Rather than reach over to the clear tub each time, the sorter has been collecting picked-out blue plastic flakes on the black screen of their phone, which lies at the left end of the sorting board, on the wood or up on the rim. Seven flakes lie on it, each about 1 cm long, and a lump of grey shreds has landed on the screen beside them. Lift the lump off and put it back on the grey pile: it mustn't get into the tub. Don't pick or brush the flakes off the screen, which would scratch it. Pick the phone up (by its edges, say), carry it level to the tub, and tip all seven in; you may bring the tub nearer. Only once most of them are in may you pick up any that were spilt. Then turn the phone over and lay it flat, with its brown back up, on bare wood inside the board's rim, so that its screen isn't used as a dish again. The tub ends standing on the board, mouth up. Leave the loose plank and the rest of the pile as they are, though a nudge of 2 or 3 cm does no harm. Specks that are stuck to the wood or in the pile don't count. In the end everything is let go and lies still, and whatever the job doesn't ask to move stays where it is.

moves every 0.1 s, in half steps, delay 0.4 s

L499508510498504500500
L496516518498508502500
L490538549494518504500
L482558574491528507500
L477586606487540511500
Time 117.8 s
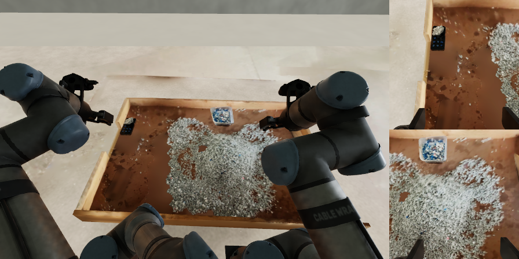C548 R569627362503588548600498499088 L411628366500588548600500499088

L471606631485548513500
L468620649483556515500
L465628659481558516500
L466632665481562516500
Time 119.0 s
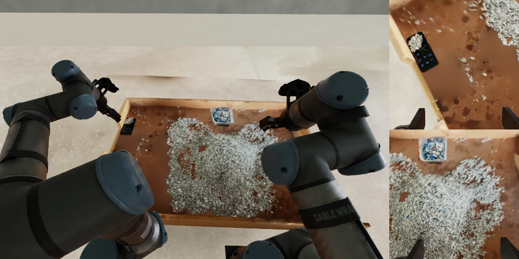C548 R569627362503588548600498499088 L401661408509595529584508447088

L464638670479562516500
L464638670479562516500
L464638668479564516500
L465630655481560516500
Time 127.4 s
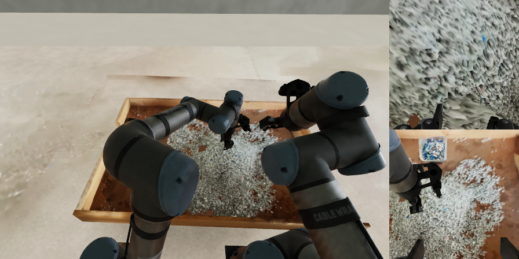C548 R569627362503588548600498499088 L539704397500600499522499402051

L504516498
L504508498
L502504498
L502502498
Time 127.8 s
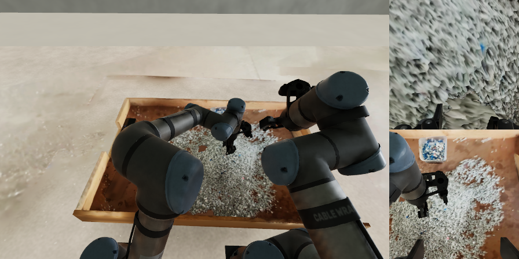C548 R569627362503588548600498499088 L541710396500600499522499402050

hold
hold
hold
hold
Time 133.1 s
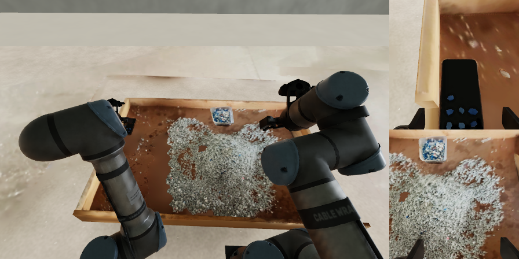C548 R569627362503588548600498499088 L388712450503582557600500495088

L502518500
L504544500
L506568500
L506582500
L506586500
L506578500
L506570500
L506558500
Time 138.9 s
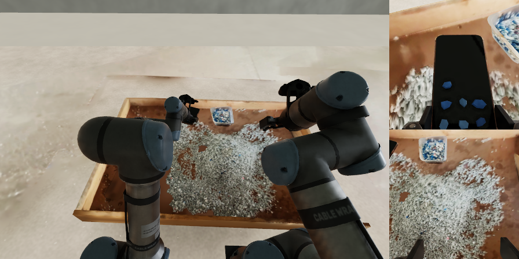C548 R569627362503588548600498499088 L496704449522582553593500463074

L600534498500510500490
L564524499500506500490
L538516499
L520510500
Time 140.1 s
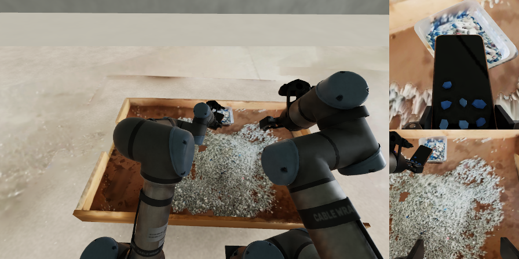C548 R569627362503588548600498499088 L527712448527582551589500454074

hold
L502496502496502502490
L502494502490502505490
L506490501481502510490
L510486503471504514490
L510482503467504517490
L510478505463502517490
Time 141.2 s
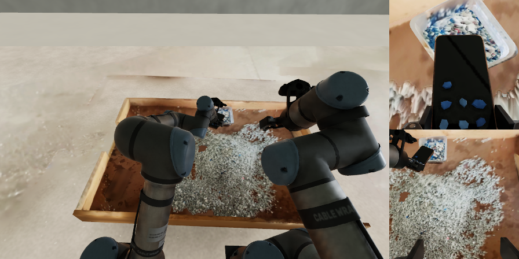C548 R569627362503588548600498499088 L528710448522589540588499452074

L502488504479500510490
L502488504481500510490
L502486504481500510490
L504484504481500510490
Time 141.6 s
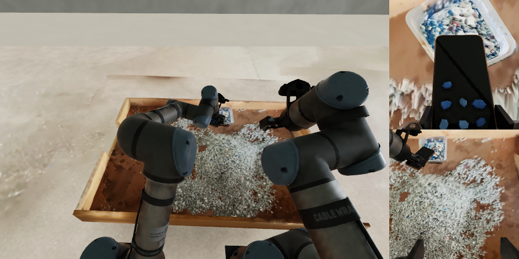C548 R569627362503588548600498499088 L529709449518594530588499452074

L504484506481500512490
L504482506479500512490
L505480508477500512490
L505478510475500514490
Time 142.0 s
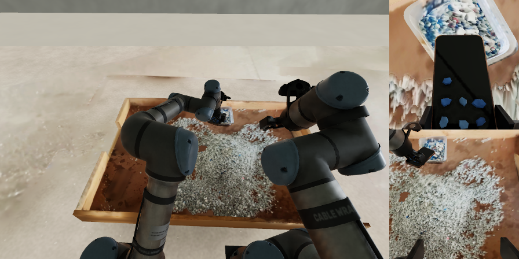C548 R569627362503588548600498499088 L529707450514597522588499452074

L505480508475500512490
L505482508477500512490
L504486504483500509490
L502492502488500505490
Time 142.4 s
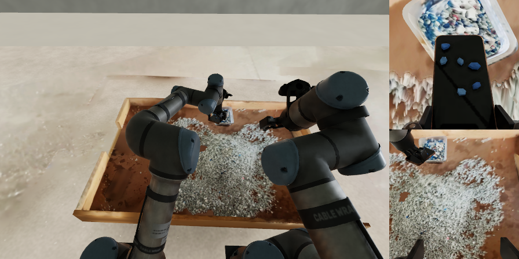C548 R569627362503588548600498499088 L529705451509599514588499453074

L502496500494500502490
hold
hold
hold
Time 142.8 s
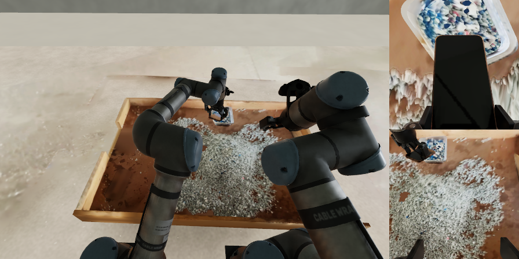C548 R569627362503588548600498499088 L530703452504600505588499453074

hold
L500486498
L500472500
L494434495494498499490
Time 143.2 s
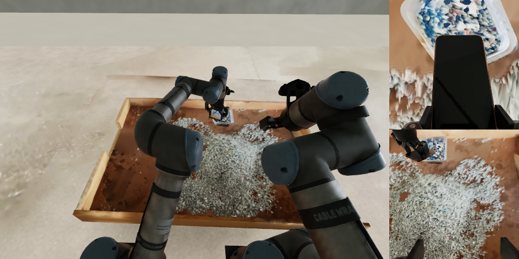C548 R569627362503588548600498499088 L530702452503600503588498453074

L487398489490494497490
L457396463471478492490
L429406440455464486490
R488506505502494502500 L407426419438450481490
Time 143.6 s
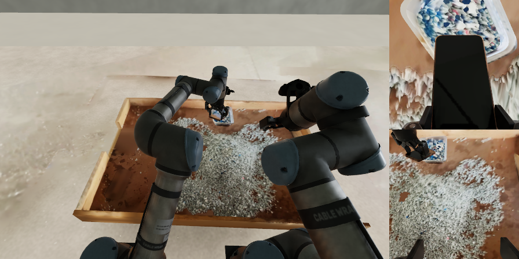C548 R569627362503588548600498499088 L530702452503600503588498453074

R477512512504490504500 L394444407428442478490
R444530529513474507500 L392452403424438476490
R415546543519460512500 L392456405422436474490
R379566560525442516500 L396456408420436475490
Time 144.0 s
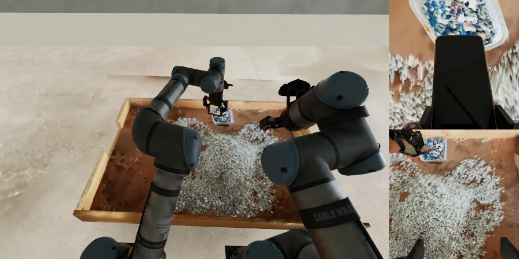C548 R569627362503588548600498499088 L525690447507599489592489462074

R352580573532428521500 L400456412420436475490
R332590580536420523500 L407456417420436475490
R322596585538414525500 L411454421420436475490
R318598585540412525500 L418454427420436475490
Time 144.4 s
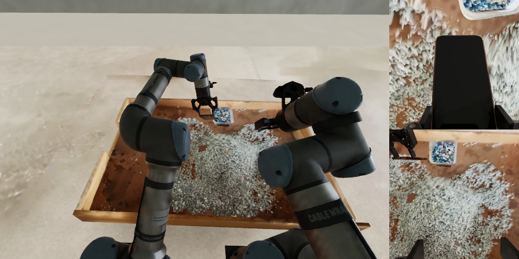C548 R564630365496586551600500508088 L514686436521591465596474489074

R316600586540412525500 L420452430418436475490
R316600584542412527500 L422452432418436475490
R316602582540412527500 L422452434418436475490
R318604581538420523500 L422452436418434475490
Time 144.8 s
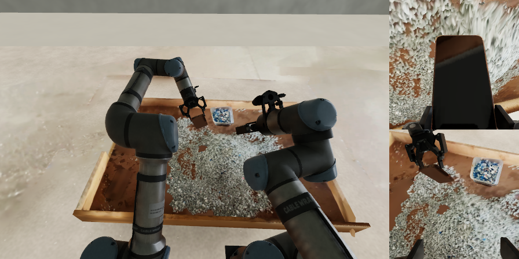C548 R544641375470576557592506539088 L502682426542572445591466524074

R320606581534428521500 L422454436418434475490
R334602576525446516500 L427456442424438476490
R344596573519460512500 L431460446430442478490
R376578558511476507500 L444468456444454483490
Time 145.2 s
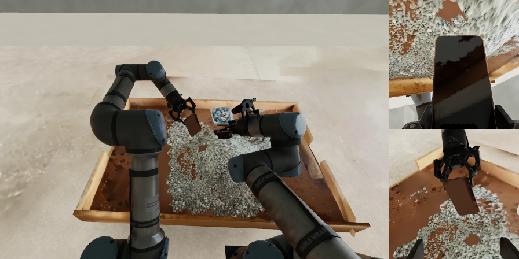C548 R519654387439560551567505574088 L492676416566543439574474562074

R403562544506486503500 L457474467457466486490
R436540529502492502500 L472482478471478490490
R463524517 L483488487483486493490
R481514510 L489492493492492497490
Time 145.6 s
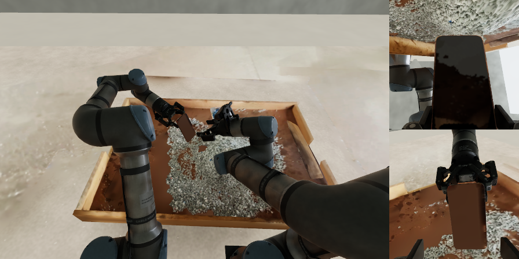C548 R499666397425551542549501587088 L483671409584517448554491584074

R490506505 L494496497
R496504502 L496496496
L498498498
hold
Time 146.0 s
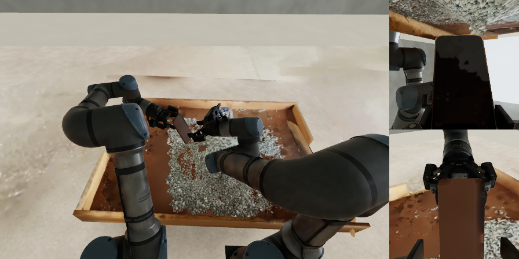C548 R492670400423550540547500589088 L480669407589508454546499589074

hold
hold
hold
hold
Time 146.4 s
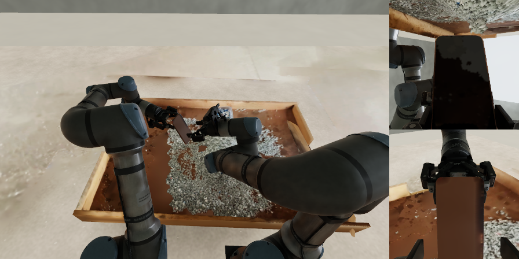C548 R491671400423550540546500589088 L479669407589507456545500589074

hold
R490504505
R481510510
R461522519
R442534529
R438536531
R440536531
R450532526
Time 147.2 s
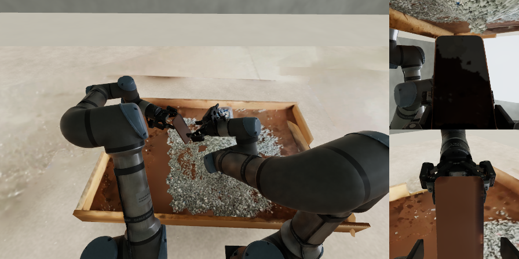C548 R491671401423550540546500589088 L479669407589508456544499590074

R458526522
R471518514
R481512510
R490508505
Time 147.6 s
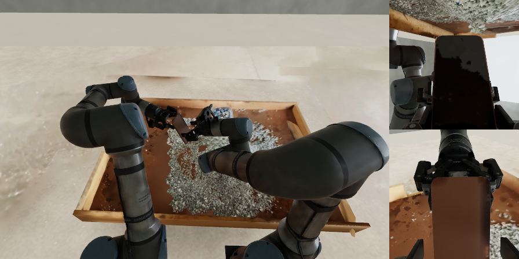C548 R484675404423550540546500589088 L479669407589508456545499590074

R494504502
hold
hold
hold
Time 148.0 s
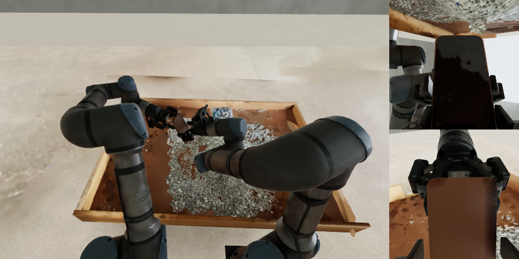C548 R480678406423550540546500589088 L479669407589508456545499589074

R500500500500500500460
R500500500500500500460
R500500500500500500460
hold
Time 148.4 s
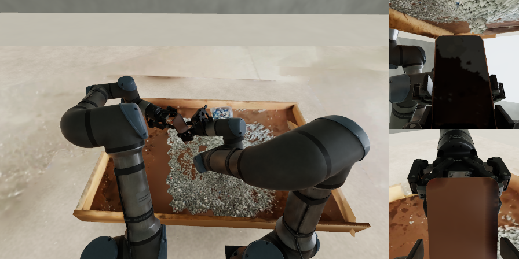C548 R479678406423550540546500589088 L479669407589508456545499589074

R500500500500500500460
R500500500500500500460
R500500500500500500460 L500498500500500500515
L500498500500500500515
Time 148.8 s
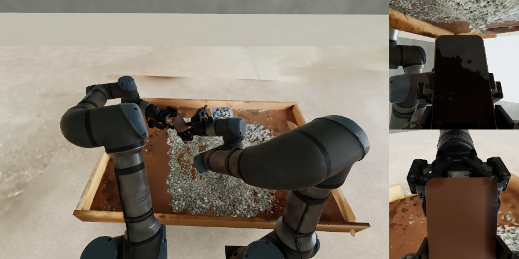C548 R479678407423550540546500589074 L479669407589508455545499589074

L500498500500500500515
L500498500500500500515
L490498505500500500515
L481498510
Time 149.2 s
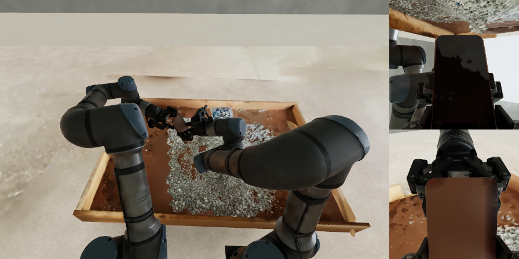C548 R479678407423550540546500589074 L479669407589508455545499589074

R510494495 L454496522
R519488488 L431496534
R554486475498500494490 L411494544
R585484461495500488490 L400494549
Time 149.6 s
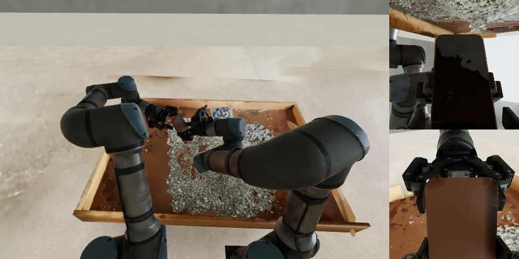C548 R479678407423550540546500589074 L479669407589507456545499590088

R626496445488500479490 L411494544
R657508435483500469490 L425496536
R678518425481500463490 L448498524
R692526420478500458490 L467500515
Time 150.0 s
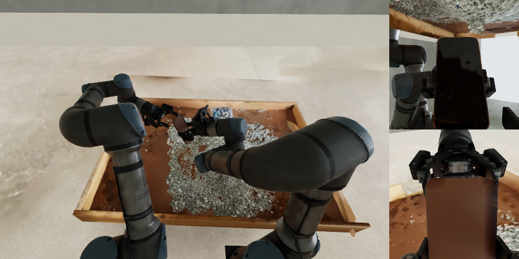C548 R482677405424551540546500589074 L472668410589508456545499590088

R700528415476500456490 L483502507
R704530415476500456490 L490502503
R705532413476500454490 L494502500
R705532413476500454490
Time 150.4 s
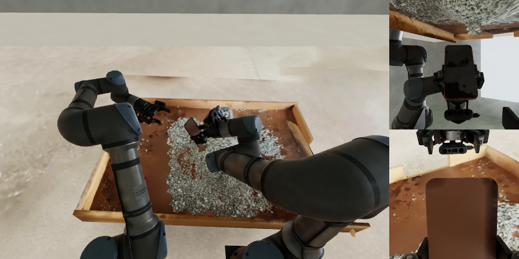C548 R502678397431563536546500589074 L463667415589508456545499590088

R705532411476500454490
R703530413476500454490
R703534413476500456490
R703536413476500458490 L504500500
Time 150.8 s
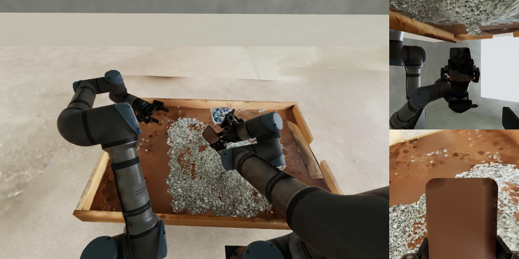C548 R523682389443577530547500589074 L461667416589508455545499589088

R701542413479500460490
R702548415479500462490
R700554415481500463490
R698562417481500465490
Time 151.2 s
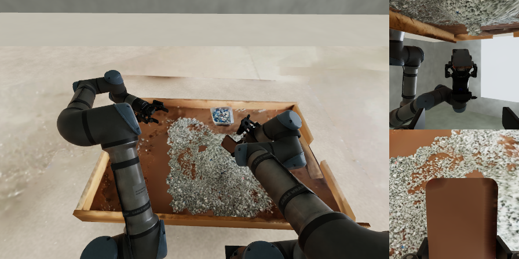C548 R550687378461590520547500588074 L461667416589507455545499589088

R694570418483500469490
R692576418484500471490
R690586418486500475490
R686592418486500477490
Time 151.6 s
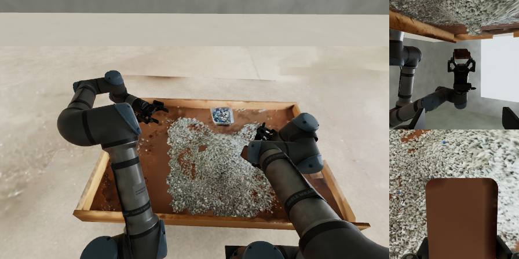C548 R572692369474596514547500588074 L462667416589507455545499589088

R684596420488500479490
R682600421488500481490
R668594426491500483490
R655588431491500485490
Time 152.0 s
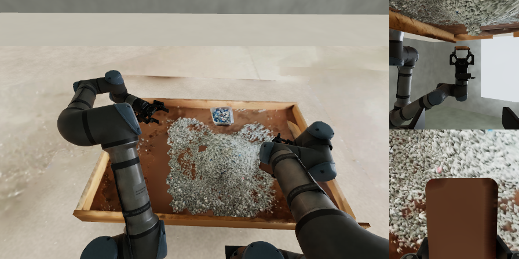C548 R595701360486599507547500588074 L462667416589508455545499589088

R622570446493500487490
R595554458495500490490
R562536473497500492490
R537522483
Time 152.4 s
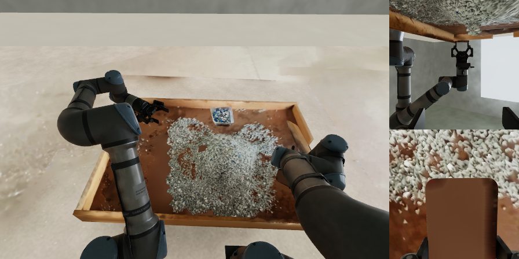C548 R616712351495600503547500588074 L462667416589508455545499589088

R521510490
R512506495
R506504496
R504502496
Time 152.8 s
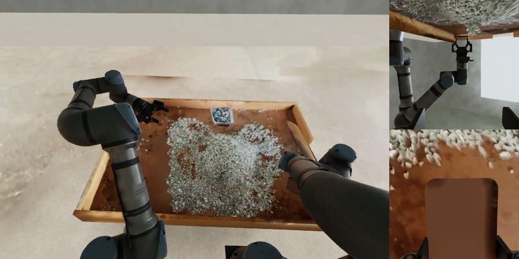C548 R629720345499600500547500588074 L462667416589508455545499589088

hold
hold
hold
hold
